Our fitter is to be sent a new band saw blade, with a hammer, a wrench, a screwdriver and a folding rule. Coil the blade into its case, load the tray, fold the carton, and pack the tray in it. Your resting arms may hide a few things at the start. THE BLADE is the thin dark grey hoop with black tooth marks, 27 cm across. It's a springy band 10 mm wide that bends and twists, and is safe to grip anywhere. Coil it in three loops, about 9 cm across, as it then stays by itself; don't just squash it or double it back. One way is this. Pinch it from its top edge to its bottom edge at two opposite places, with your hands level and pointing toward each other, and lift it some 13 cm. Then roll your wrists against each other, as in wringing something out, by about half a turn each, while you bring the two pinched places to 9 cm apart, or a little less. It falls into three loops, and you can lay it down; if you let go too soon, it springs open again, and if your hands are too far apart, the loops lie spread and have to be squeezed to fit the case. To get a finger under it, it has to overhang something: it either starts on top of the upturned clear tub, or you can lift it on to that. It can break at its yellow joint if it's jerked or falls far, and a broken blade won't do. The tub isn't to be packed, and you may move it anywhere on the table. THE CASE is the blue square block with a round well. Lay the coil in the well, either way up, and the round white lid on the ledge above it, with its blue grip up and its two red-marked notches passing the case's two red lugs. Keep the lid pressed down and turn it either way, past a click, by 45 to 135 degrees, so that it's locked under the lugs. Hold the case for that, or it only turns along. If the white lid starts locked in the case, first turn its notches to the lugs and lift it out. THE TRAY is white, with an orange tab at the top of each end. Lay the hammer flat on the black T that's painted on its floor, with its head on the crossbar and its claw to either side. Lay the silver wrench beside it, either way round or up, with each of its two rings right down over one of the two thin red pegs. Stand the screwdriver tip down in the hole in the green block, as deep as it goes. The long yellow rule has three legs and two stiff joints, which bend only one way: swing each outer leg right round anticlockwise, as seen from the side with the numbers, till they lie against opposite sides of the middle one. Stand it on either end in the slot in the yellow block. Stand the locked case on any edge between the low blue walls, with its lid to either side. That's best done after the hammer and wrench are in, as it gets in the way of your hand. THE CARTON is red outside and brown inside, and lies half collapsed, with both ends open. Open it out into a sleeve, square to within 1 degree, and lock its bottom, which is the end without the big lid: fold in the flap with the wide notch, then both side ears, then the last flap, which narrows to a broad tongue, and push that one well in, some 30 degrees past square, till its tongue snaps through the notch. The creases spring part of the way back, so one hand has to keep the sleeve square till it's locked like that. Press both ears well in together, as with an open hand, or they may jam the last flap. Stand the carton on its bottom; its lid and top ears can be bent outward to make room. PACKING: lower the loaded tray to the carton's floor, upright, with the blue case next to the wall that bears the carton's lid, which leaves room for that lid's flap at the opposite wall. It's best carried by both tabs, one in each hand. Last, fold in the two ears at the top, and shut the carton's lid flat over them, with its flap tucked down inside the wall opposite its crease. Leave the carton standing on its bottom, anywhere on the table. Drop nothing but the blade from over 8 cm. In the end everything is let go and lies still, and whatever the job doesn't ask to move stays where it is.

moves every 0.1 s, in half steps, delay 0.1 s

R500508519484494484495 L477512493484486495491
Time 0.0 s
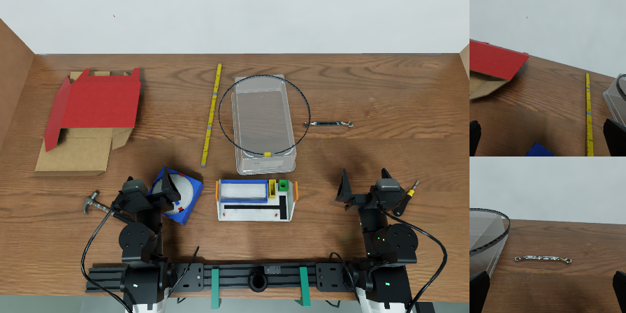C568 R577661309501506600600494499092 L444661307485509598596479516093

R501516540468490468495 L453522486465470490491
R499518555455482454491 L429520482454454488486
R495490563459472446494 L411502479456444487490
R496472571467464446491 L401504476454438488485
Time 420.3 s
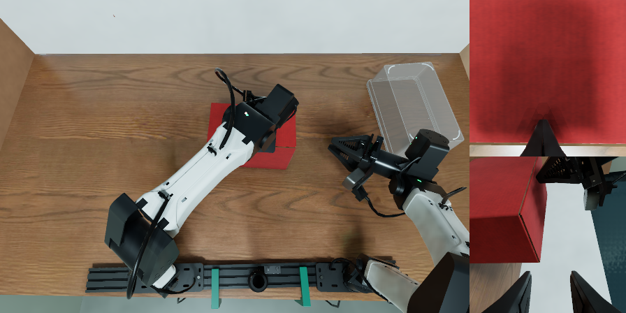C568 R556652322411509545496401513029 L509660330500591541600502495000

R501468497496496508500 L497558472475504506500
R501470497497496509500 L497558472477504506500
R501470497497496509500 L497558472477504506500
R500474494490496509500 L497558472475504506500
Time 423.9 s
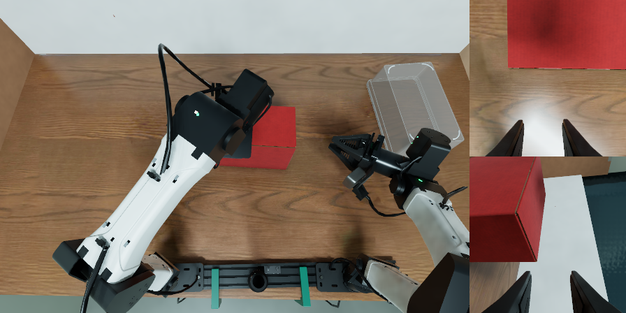C568 R556651322411509545496401511029 L493636316500593537600502496029

R500478494492496509500 L507490489496506493500
R500478494492496509500 L507492489496504495500
R500478494492496509500 L507492489496504495500
R500478494492496509500 L507492489496504495500
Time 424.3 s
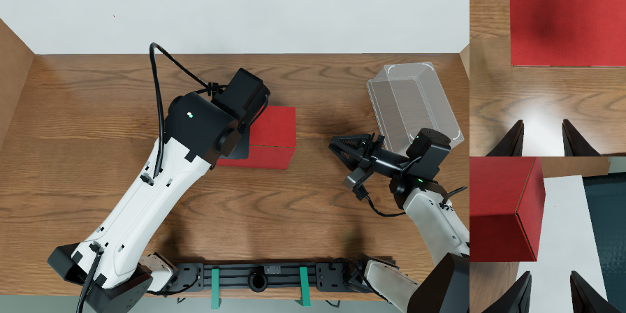C568 R556651322411509545495401511029 L493635315500593537600502495029

R500478494492496509500 L507492489496504495500
R500478494492496509500 L508492491496504495500
R500478494492496509500 L508492491497504492500
R500478494492496509500 L508492491496504493500
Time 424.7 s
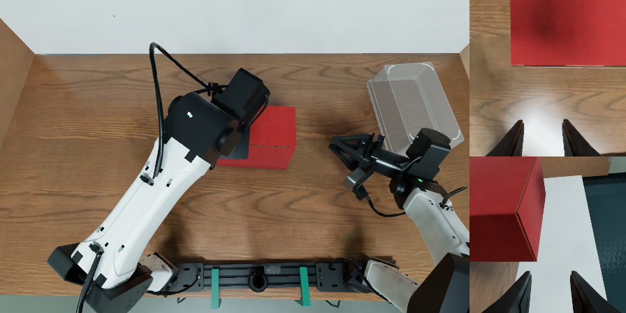C568 R556651322411509545495401510029 L493635315500593537600502495029

R500478494492496509500 L508492491496504495500
R500476494492496509500 L506492492496504495500
R500478494490496509500 L506494492496504495500
R500476494492496509500 L506494492496504495500
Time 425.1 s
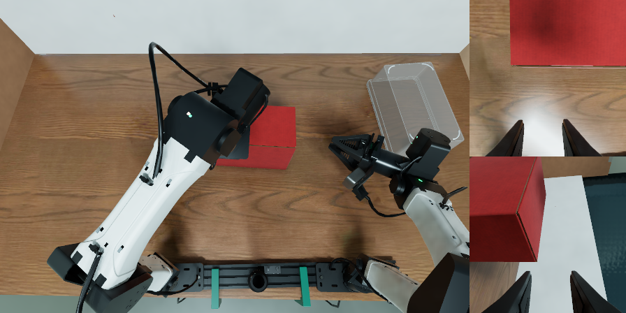C568 R556651322411509545495401510029 L493635315501593537600501495029

R501476496492496509500 L506494492496504495500
R501474496492498509500 L506494492496504495500
R501474496493498511500 L506494492496504495500
R503474495493498511500 L506494492496504495500
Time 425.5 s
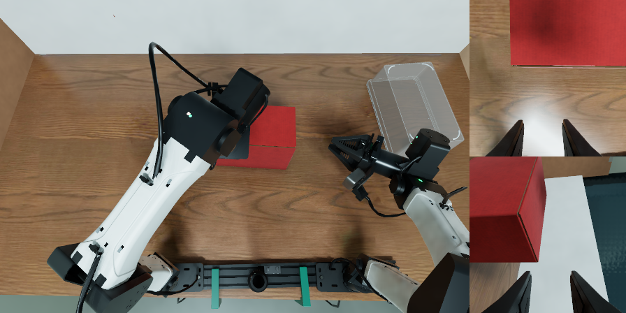C568 R556651322411509545495401509029 L493635315501593537600501495029

R499482490487496511500 L506494492496504495500
R498486488485496511500 L504496494
R499482490490496509500 L503498497
R499480492492496509500
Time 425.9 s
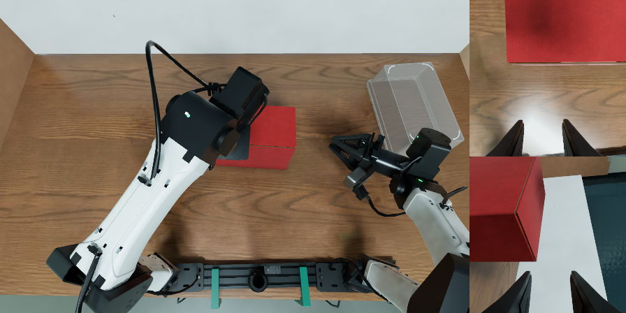C568 R556651322411509545496401511029 L493634314503593536600499493029

R499480492492496509500
R499478492492496509500
R500480494492496509500
R499480492492496509500
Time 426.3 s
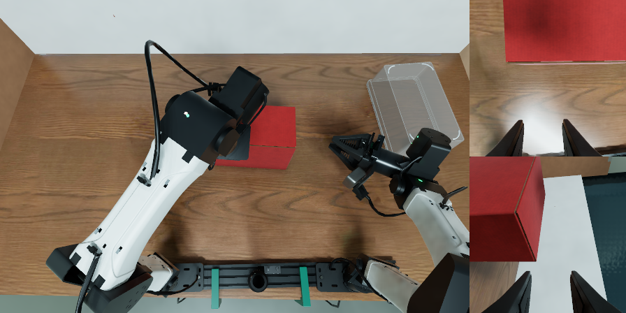C568 R556651322411509545495401510029 L494634314504593535600499493029

R499480492492496509500
R499480492492496509500
R499480492490496509500
R500478494490496509500
R501478496492498509500
R503478497494498508500
R503480495494498508500
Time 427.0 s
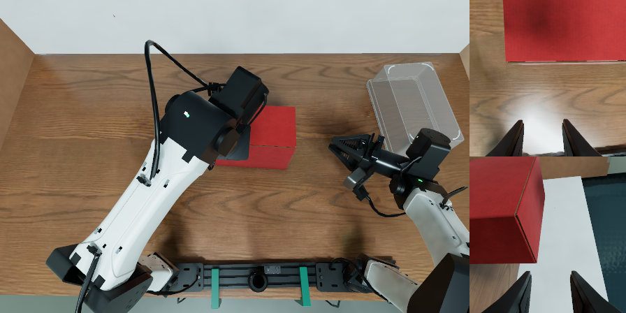C568 R556651322411508545496401511029 L494634314504593535600499493029

R501482496494498506500
R501484496494498506500
R501484496494498506500
R501482496496498506500
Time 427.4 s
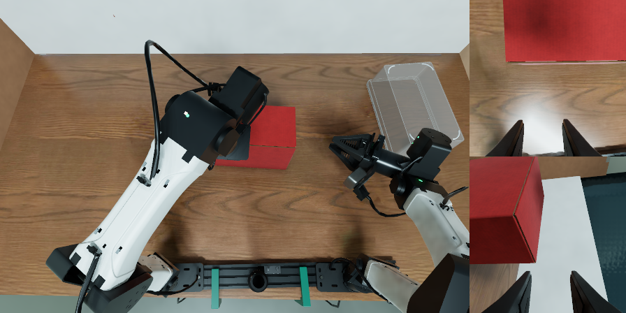C568 R556651322411508545497401512029 L494634314504593535600499493029

done
